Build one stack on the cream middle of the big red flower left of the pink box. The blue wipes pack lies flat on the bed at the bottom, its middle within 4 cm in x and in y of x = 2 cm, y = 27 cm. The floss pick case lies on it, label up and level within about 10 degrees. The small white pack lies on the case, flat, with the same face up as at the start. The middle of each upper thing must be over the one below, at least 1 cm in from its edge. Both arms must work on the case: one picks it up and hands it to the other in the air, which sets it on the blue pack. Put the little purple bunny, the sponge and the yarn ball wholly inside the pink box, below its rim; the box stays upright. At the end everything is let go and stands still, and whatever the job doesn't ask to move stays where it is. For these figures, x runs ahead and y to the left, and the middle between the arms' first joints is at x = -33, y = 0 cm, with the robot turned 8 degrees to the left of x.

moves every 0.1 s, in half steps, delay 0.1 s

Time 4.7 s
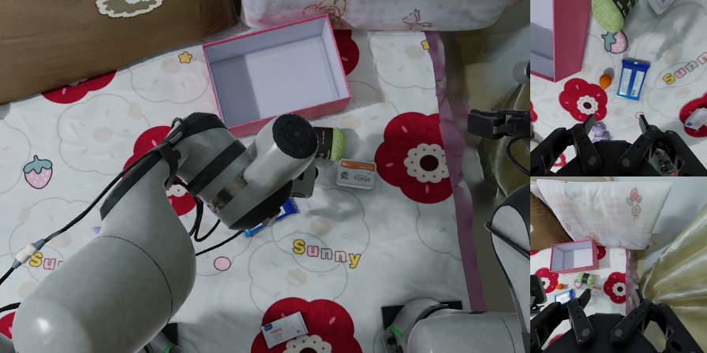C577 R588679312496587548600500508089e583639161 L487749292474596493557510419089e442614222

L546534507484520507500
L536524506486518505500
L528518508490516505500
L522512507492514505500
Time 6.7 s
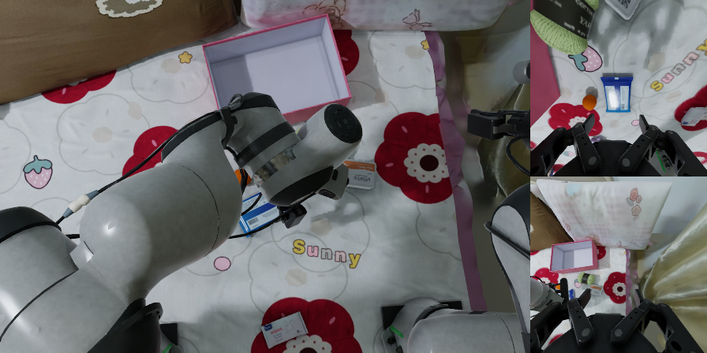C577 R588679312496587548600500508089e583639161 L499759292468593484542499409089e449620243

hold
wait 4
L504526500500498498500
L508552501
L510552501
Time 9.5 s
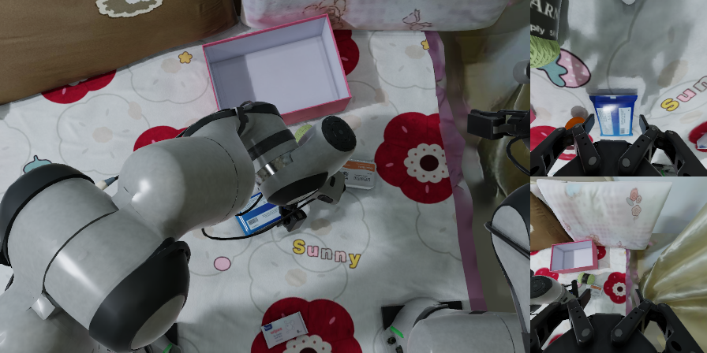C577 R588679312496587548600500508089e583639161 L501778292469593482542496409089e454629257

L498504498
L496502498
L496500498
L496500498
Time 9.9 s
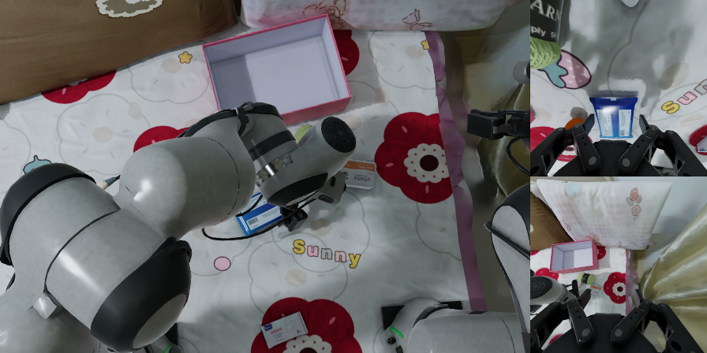C577 R588679312496587548600500508089e583639161 L501778292469593482543497410089e455629257

L496498498
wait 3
L498496500
L500496500
hold
L500496500500500500492
L500496500500500500492
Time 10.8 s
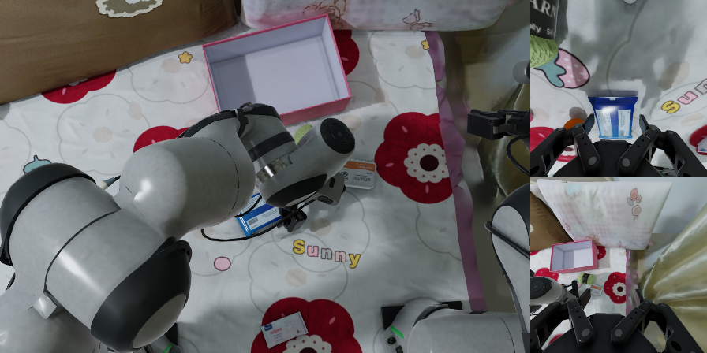C577 R588679312496587548600500508089e583639161 L501779292469593482543497410089e454629257

L500496500500500500488
L500498500500500500495
L500500500500500500490
L500500498500500500493
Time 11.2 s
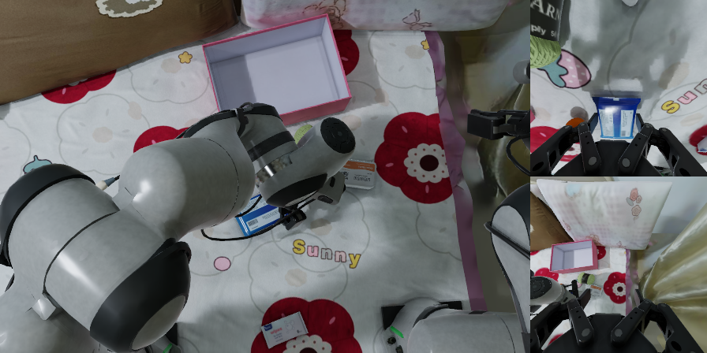C577 R588679312496587548600500508089e583639161 L501778292469594482543497410078e454629256

L500502498500500500482
L500504496498500500487
L500506496498500500488
L500506496
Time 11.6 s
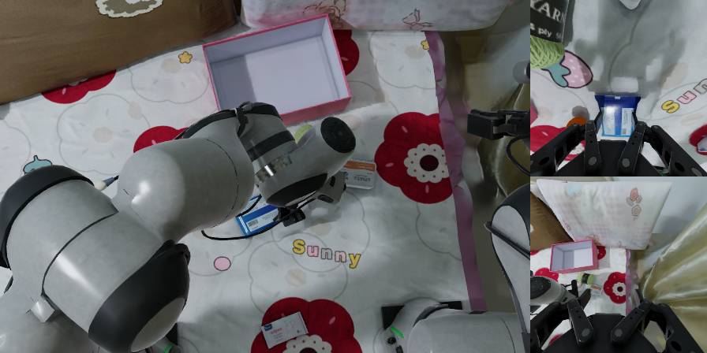C577 R588679312496587548600500508089e583639161 L501778292470594483543498410061e454628256

L500502494
L500494496
R493524510500496498500 L498464496
R487550519500490494500 L496434498
R482560525501488492500 L496418498
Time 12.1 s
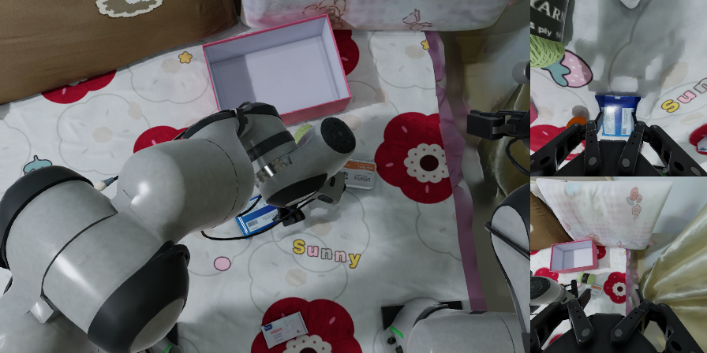C577 R588681312496588548600500509089e583639161 L501777292469594483543498410060e454628255

R476574534499486490500 L486408501498496498500
R469580540499482488500 L474410502500492498500
R467584544499480486500 L464416502500490496500
R474564534499484488500 L470438498498492496500
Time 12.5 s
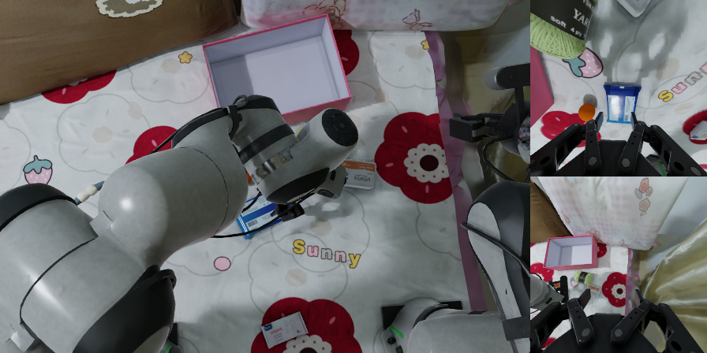C577 R585691316496588548599496515089e584636164 L499767294468594484545500411060e451624249

R472564534499484488500 L478454495500486496500
R469564538499480486500 L487468491502478494500
R465574542499478484500 L493476491504470494500
R472560534499482486500 L498482494504474494500
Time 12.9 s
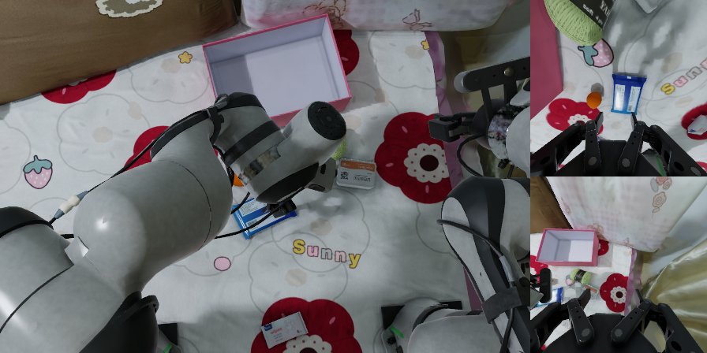C577 R581701320496588548597491523089e585630171 L494761295470594485551502414060e448620243

R466562534499480486500 L498482498507472492500
R461564538499478484500 L498482500509468493500
R453572541499474482500 L496480502511464493500
R462558534499478486500 L498480502509472493500
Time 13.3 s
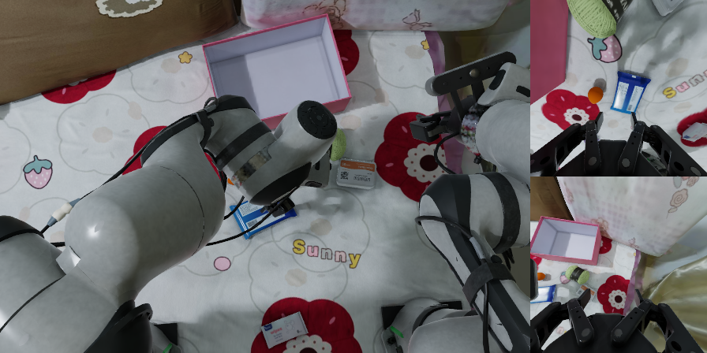C577 R577710325498588547594485532089e586623179 L493761294472595485562505422059e447619241

R454562527497474484500 L496480504509470491500
R448564523497470482500 L494480504511464491500
R449558521499470482500 L492480503511464491500
R439562520497466480500 L486480505511458491500
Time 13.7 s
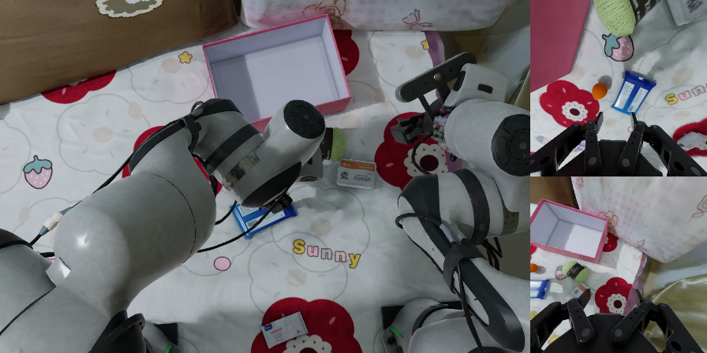C577 R571719328499589546588478543089e585617190 L491760295476596486573508432060e445618238

R432564522497462478500 L484480507513452491500
R445548518497470482500 L490480505511462491500
R440544522497466480500 L486482507511460491500
R436538528497462478500 L486482507511454489500
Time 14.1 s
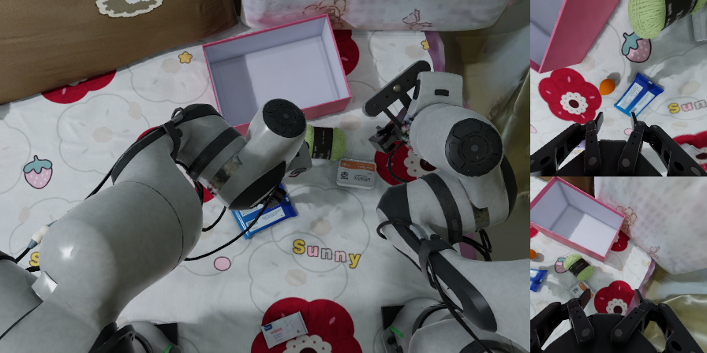C577 R562728329501589545577471557089e582614201 L488760296480597487585510448060e444616235

R430536529498458474500 L479484509513446489500
R426538527496456474500 L473484512513444489500
R428538523496454474500 L469484512513442489500
R429536519496454474500 L469484512513442487500
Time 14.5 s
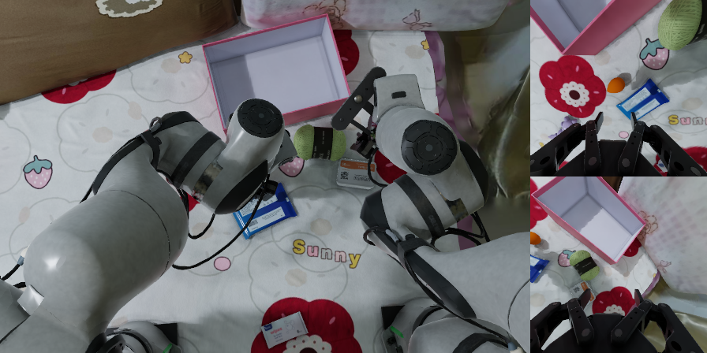C577 R552733330503590544559463572089e578612209 L484760297486598488595510471060e442615232

R433536512496454476500 L471484514511442487500
R433538508496454476500 L471484514511442487500
R438544500494452476500 L471486514509442489500
R440550494494452476500 L471486516509442489500
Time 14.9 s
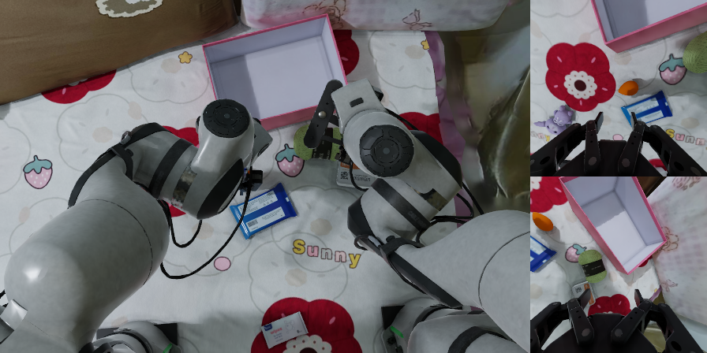C577 R542739329506590543535458584089e574611217 L478760299493599490600507499059e440614228

R449556491494456476500 L471486516509442487500
R455558489493460480500 L471486516509440487500
R468542498495476488500 L469484516507440486500
R478524505496488496500 L469484516507440486500
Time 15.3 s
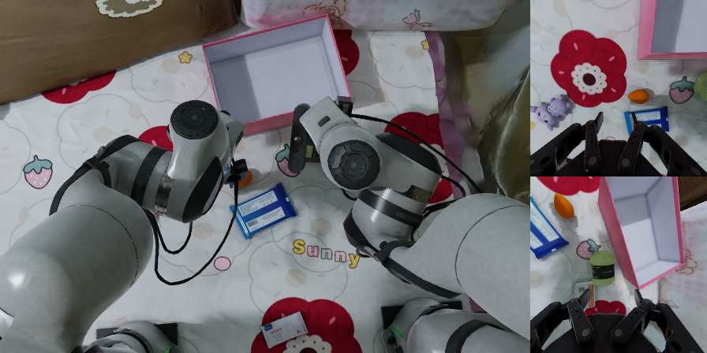C577 R536747326508590542510458590089e572611224 L472761301500600493596502528060e438614226

R485510511 L469484518505442486500
R491502513 L469484518505442486500
R493500512 L469484520503442484500
R493500510 L471484520503442484500
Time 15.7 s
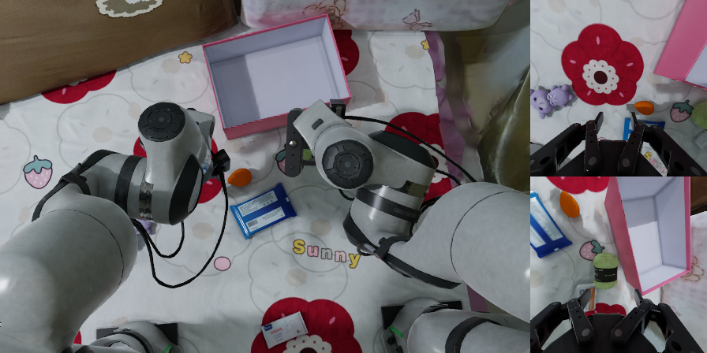C577 R534749326507591541506459591089e572611228 L466761302507600495584497554060e437614225

R493500508 L471484520503442484500
R496502504 L471484520501442486500
R498502502 L471484520501442484500
L469484520499442484500
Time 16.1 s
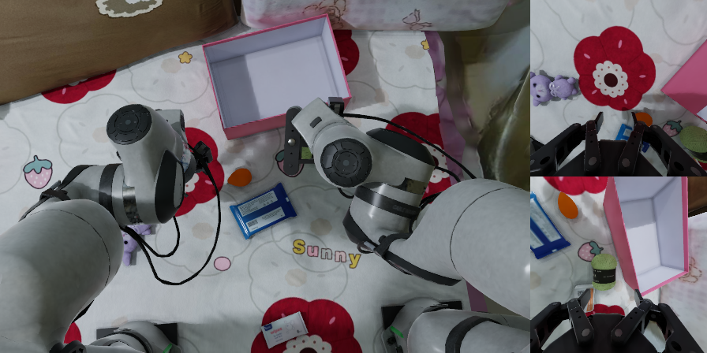C577 R533748327507591541506458591089e572611229 L461761304513599497565493575059e435613224

L468486522499442484500
L468486522497442484500
L470484522497442484500
L470486522497442482500
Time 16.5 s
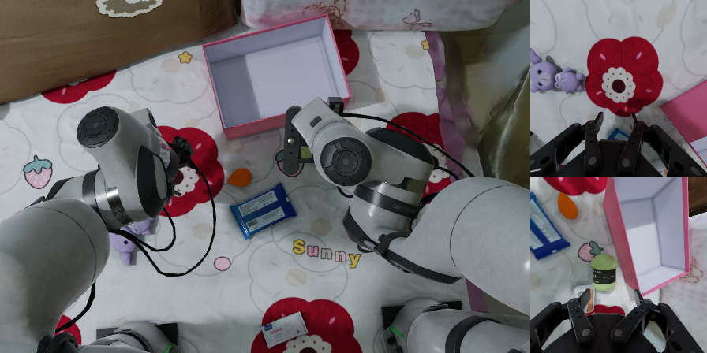C577 R533749327507591541506459591089e572611229 L455762306520598499541492591059e434613225

L470486524495442482500
L470488522495444482500
L481488521497458486500
L485488519495464488500
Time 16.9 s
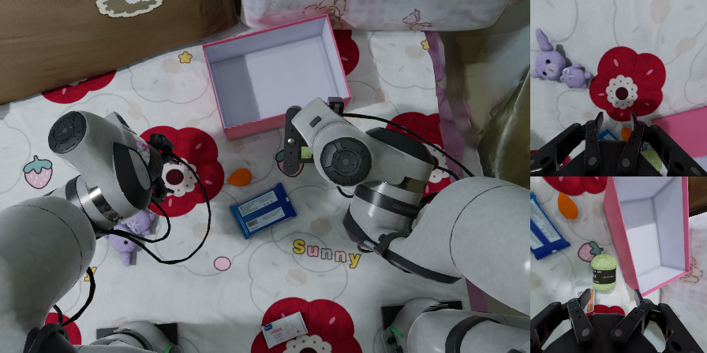C577 R533749327507591541506459591089e572611229 L449762307526596503514493599059e432613225

L491488519495466488500
L493488520495468486500
L495490520495472486500
L495490520495474486500
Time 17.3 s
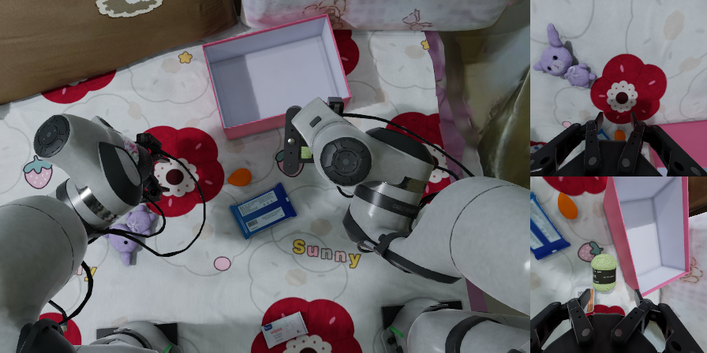C577 R533749327507591541506459591089e572611229 L445762308529596505499495600059e432613225

L495490520495472486500
L495490522495472486500
L499492522495478486500
L505492522497486488500
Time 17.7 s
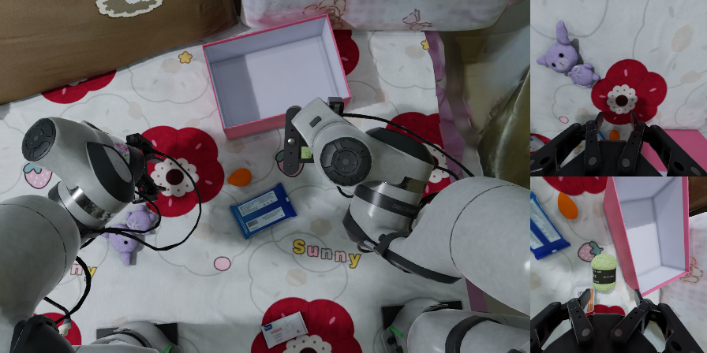C577 R533749327507591541506459591089e572611229 L443762308531595506487498599059e431613225

L509492523499490490500
L513492523499492492500
L513492523501494492500
L513492523501496492500
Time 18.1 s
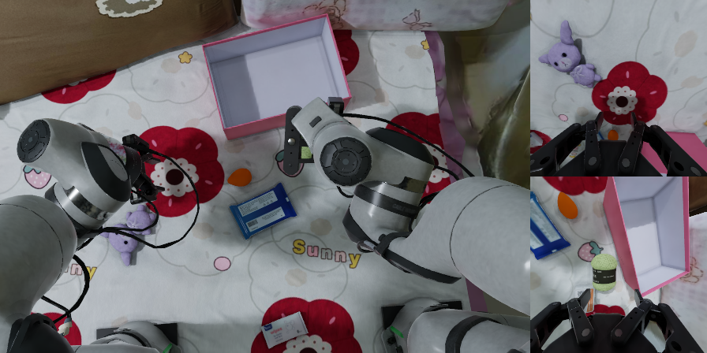C577 R533749327507591541506459591089e572611229 L442761308532594506483499599059e431613225

L511492521500498494500
L507496516
L503500510
hold
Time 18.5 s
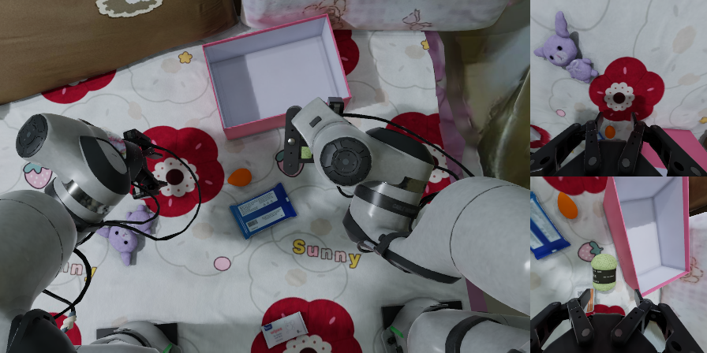C577 R533749327507591541506459591089e572611229 L444760311535594507481500598059e431614226

hold
hold
L498498498
L498496498
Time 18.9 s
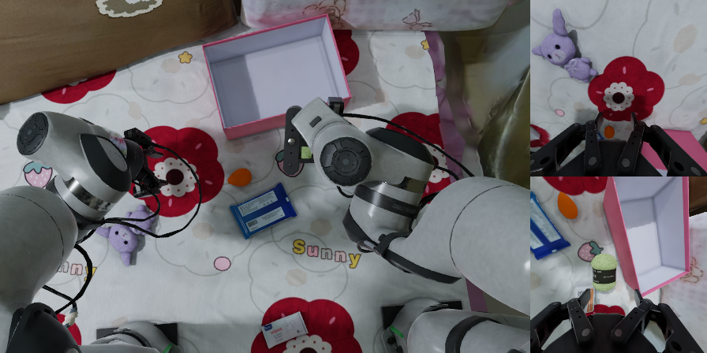C577 R533749327507591541506459591089e572611229 L444761311535594507481500598059e431614227

L498496498
L498496498
L498496498
L500496498
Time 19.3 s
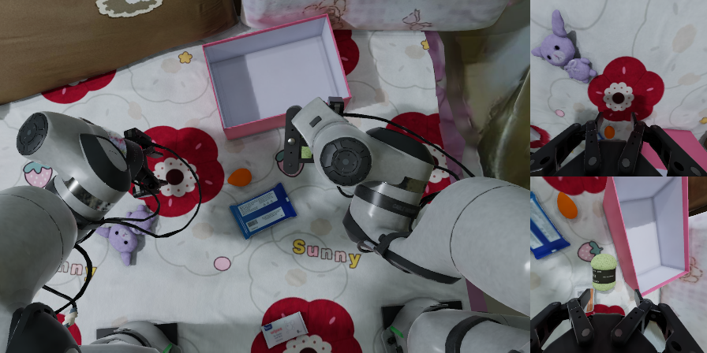C577 R534749327507591541506458591089e572611229 L444761311535594507482500598059e431614227

L500496498
L500496498
L529496486500496496500
L556496476500492494500
L568498470500492496500
L583498461502492496530
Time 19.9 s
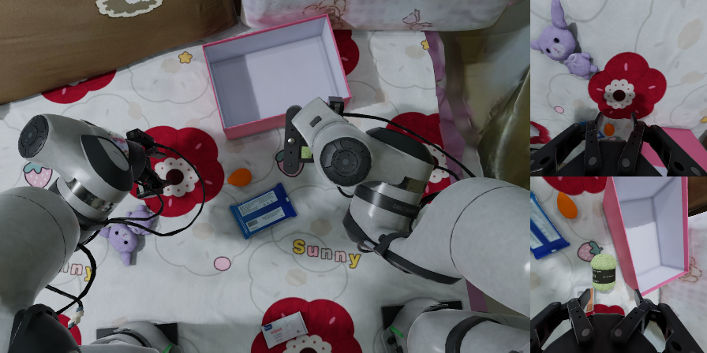C577 R534748327507591541506458591089e572611229 L447761311538592507479501598059e431614227

L585496459502488498530
L585498455504486498530
L565498462502488502518
L563498462502488502505
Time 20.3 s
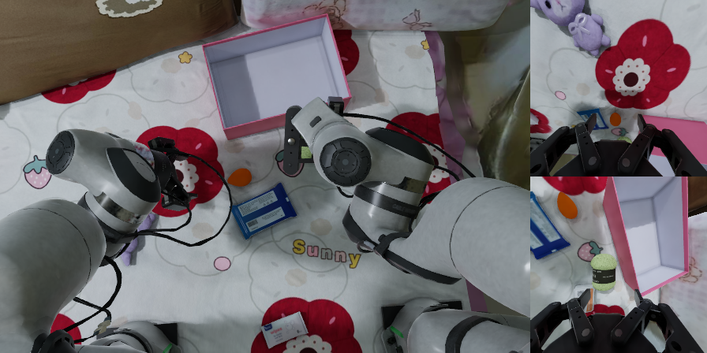C577 R533748327507591541506458591089e572611229 L461761306542590509475502597087e434613224

L565496462502486500500
L575496461502484498500
L560498464500488500500
L563500462500488502500
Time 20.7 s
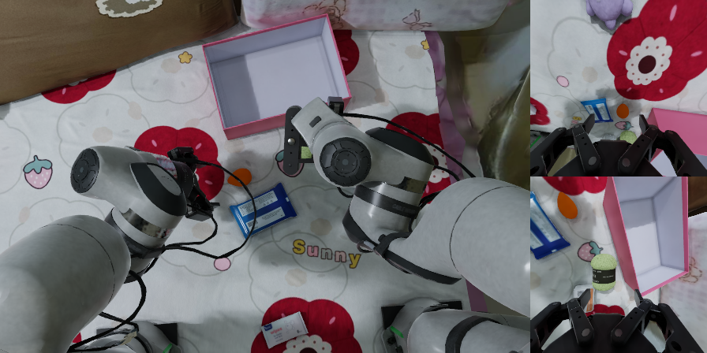C577 R533748327507591541506458591089e572611229 L472760302544589512471502596089e436613221

L562498464500486500500
L567500462500484500500
L560500464500488502500
L548500469500490502500
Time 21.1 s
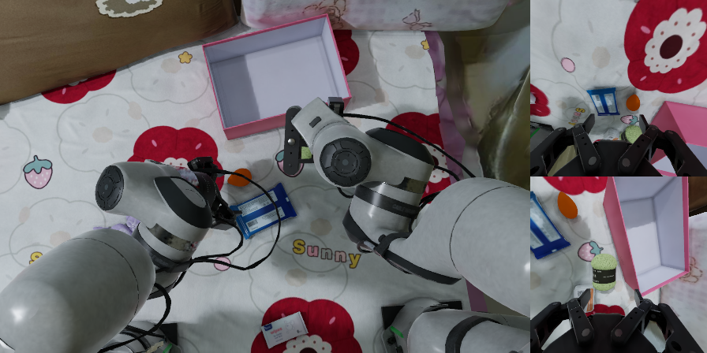C577 R534749327507591541506458591089e572611229 L483760297546588514466503594089e437613220

L538500476500490502500
L531500484500490502500
L527500488502492502500
L523502491502492504500
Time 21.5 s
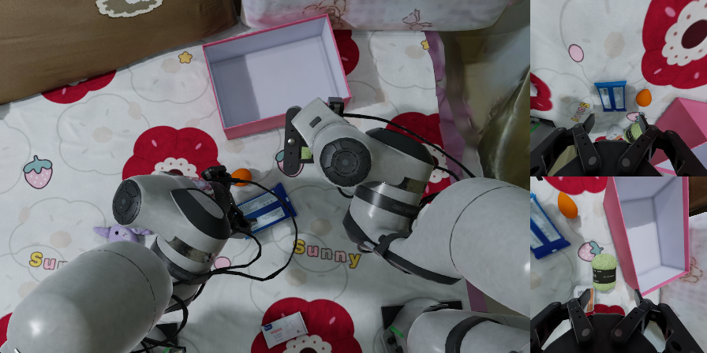C577 R534749327507591541506459591089e572611229 L490760293547587515463504593089e439613219

L519504491502494504500
L516504493502496504500
L516506493
L516506493500496504500
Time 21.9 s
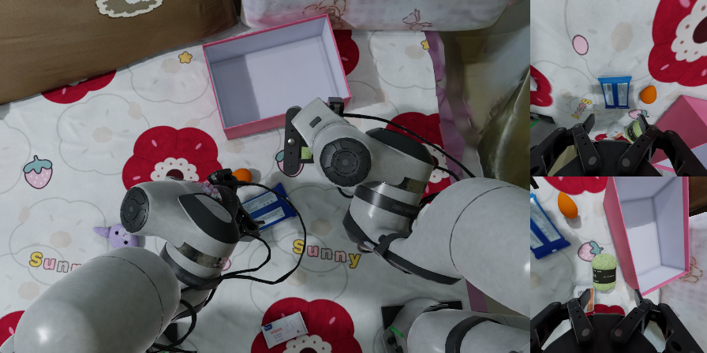C577 R534749327507591541506459591089e572611229 L494759292548586517461504592089e439613218

L512508495
L506510496500498506500
L502510498500498506500
L500510498500498506500
